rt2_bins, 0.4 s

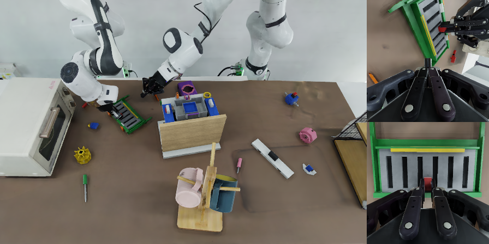R 392 -302 39, -19 25 -95, 75 66 2, 12. L 309 -193 90, 15 -71 -68, 18 -66 73, 0. Camera 1031 -35 884, -58 3 -81, 1 100 2

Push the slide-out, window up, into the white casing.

0 128 128 132 128 128 128 254 128 128 128 128 128 128 255
